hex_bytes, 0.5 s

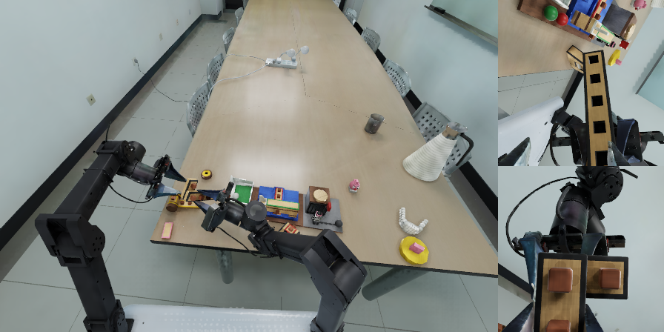R -143 566 385, -91 -20 36, 38 -75 54, 31. L -219 587 440, 85 52 -2, 50 -80 33, 51. Camera 820, 1 74 67, 100 -2 0

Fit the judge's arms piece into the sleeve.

8027FD8038037FF806FFF84A8909D67626C061368E
